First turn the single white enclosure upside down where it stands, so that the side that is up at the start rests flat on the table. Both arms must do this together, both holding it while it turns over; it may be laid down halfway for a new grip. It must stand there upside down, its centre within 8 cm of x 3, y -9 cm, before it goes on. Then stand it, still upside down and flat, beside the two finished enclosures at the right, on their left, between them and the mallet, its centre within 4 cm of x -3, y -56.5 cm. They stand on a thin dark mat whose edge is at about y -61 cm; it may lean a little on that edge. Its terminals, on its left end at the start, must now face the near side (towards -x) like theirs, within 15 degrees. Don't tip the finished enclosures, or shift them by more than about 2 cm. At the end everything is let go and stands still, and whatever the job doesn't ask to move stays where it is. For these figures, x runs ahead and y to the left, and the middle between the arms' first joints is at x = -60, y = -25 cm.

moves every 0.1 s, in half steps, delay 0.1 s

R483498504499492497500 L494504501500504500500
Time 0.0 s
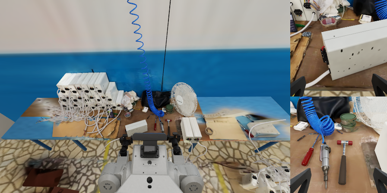C546 R564795399500532595600502499089e558790240 L443803396500539592600499501089e447788237

R467494508497484493500 L486514503498504499500
R450492512495474492500 L480516506500508500500
R448490515496472491500 L471518508500508500500
R442488518497468486500 L470518510500510500500
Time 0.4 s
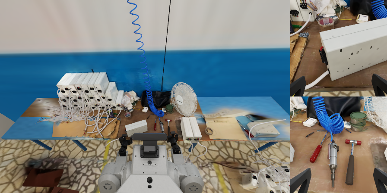C546 R556794401488535593599499513089e564791243 L441805397506539592600498495089e443788238

R435490518495466485500 L471518513501512498500
R432488519495464485500 L471520513501514498500
R435488521496464483500 L468520511500512500500
R434492523496464483500 L467520512500512500500
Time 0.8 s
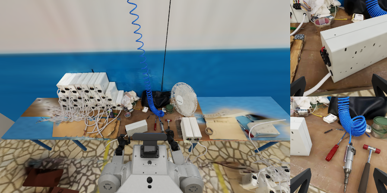C546 R541792404469540586593492537089e576792253 L436807399515538591599498485089e435788240

R436492524496464483500 L471518513501514498500
R438492525497464482500 L468520513500514500500
R438492525497464482500 L468520513502514501500
R440492524497466482500 L468520513503514499500
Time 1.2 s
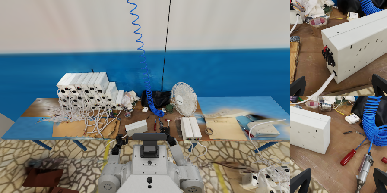C546 R526791408452547574579486560089e588793269 L432810401525536590597497474089e426788243

R442492525498466480500 L470520514501514498500
R441492527500466481500 L469520516500516500500
R440494529498466480500 L469516516500516500500
R442496530498466480500 L468516518503516499500
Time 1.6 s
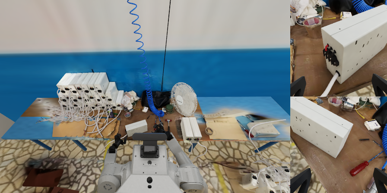C546 R513791411442555560561480577089e596791287 L429813403536535586593497462089e417787248

R439496530499464478500e526474622 L469516516503516499500
R436496531499464476500e518468626 L472520515501516498500
R434498534499462476500e509464633 L471516517501518498500
R428498536498460473500e501458639 L471516520503518499500
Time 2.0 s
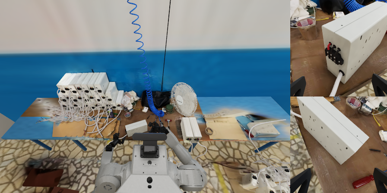C546 R501791414437563546541476588089e598787306 L425816405548533581586496450089e409786254

R427500537499458471500e490452645 L473516521503518499500
R424502540498458468500e483446649 L476516520501520498500
R420502542497456467500e471440654 L477516521501520498500
R416504544496456465500e457434657 L481516523503522499500
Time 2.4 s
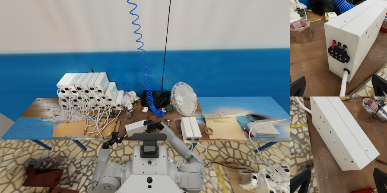C546 R491792418439572533521475594089e596781324 L421819408560531574578497438089e401785262

R412504547495454462500e444428658 L481516523504522498500
R413508550495454459500e432422660 L484514526504524498500
R414510552494454456500e419416657 L484512526503526499500
R417516554492456453500e407410654 L489512529504528498500
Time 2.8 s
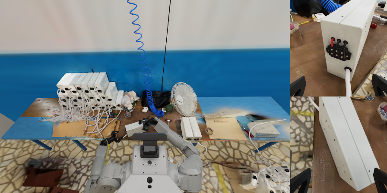C546 R480794422445581520500476597089e590774342 L420823411574529561564497424089e396784273

R421518555493458451500e397408643 L488508530504526498500
R441512546495468459500e414424612 L489504526503514499500
R450514542494474461500e414428597 L495502523503514499500
R460514539492480467500e421438578 L504506517504520498500
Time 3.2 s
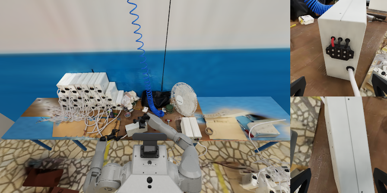C546 R471798427461592507479484596089e578764357 L420823415583527550552499414089e393783285

R470512533492486474500e432452557 L503512518501520498500
R482504522497492486500 L496500521501510498500
R493510512497496489500 L496496518501508498500
R503522507494498487500 L502500513502510497500
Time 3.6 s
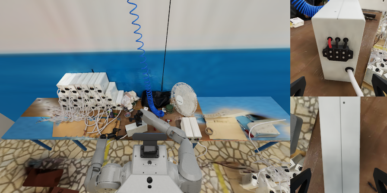C546 R466798432472596501471490595089e567756367 L421824417588526540541500409089e393782293

R505524508494498487500 L504506512501510498500
R499516506495496490500 L503502514501508498500
R496512510495496490500 L504500512502510497500
R498512511495498490500 L504502512502510497500
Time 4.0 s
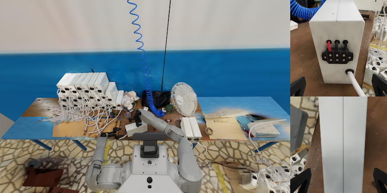C546 R466802433480598496469498595089e563754369 L422825418591525532533500406089e393782298

R500510507497498493500 L503502511
R502508501 L502500508
R506508499 L502502504
R508508498 L503502502
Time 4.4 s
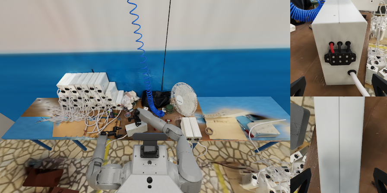C546 R465803434482598495469500595089e560752370 L422825420592525530531501405089e393781301

R507508500e507494504
R506506499
R504502500
R504500505
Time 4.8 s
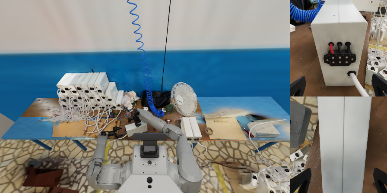C546 R465804433483598494468501595089e560752371 L423825420592524530531501405089e393782301

hold
hold
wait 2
R498508499501500498500 L511504502
R498518499500500496500 L524506503
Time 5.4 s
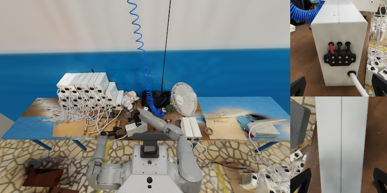C546 R466804434484598494468500595089e560752370 L423826420592524530531500405089e394782301

R498528496501500494500 L536510506
R495534497503500492500 L544512509
R491534495503500492500 L543510510
R491534495503500492500 L539504513
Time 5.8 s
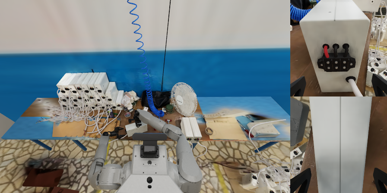C546 R466809434488599496468500595089e559752370 L430828421592524530531500405089e397783302

R493538496503500492500 L535504515
R495538497501502494500 L534506514
R494530494501502494500 L529504511
R494524494 L524504508
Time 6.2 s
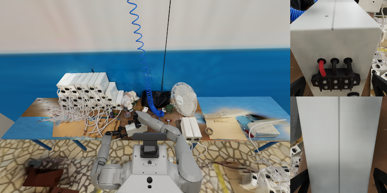C546 R466815434492600498469500595089e556753370 L436829423592523530531500405089e400785303

R495520497500500496500 L517504506
R497520498 L516504508
R498518496500500496500 L516502508
R495514497 L513502506
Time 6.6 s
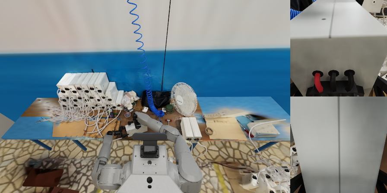C546 R465819434494600498469500595089e554754369 L439829424592523530531501405089e401785304

R495514497 L511504505
R495516497502500497500 L513504506
R498514496 L511504505
R497510493501498498460 L506502501499502502460
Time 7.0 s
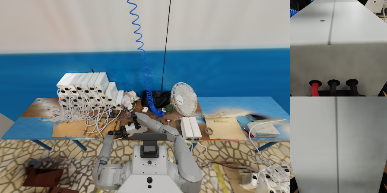C546 R465821434496600499469500595089e553754369 L441830425592523530531501405089e402786305

R496504495500500500460 L502502501499502502460
R496502502502500501460 L501500498499502502460
R496502502502500501460 L499500497499502502460
R496502500502500501460 L499502497499502502460
